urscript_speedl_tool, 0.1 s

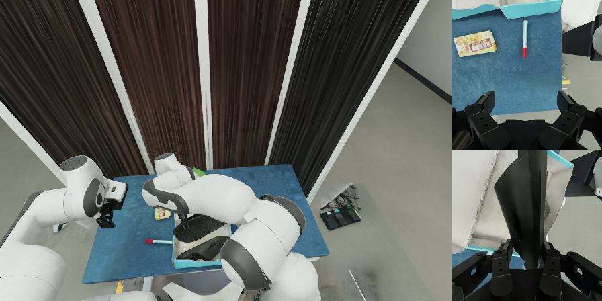R -170 902 408, 16 92 -36, 40 -39 -83, 40. L -422 800 389, 0 100 1, 1 1 -100, 85. Camera 1127, 1 73 68, 100 -1 0

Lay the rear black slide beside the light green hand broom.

speedl(in_tool([0.148, -0.025, -0.019, 0.15, -0.02, -0.02]), a=5) # right
rq_move(254) # right
speedl(in_tool([0.000, 0.000, 0.000, 0.00, 0.00, 0.00]), a=5) # left
rq_move(0) # left
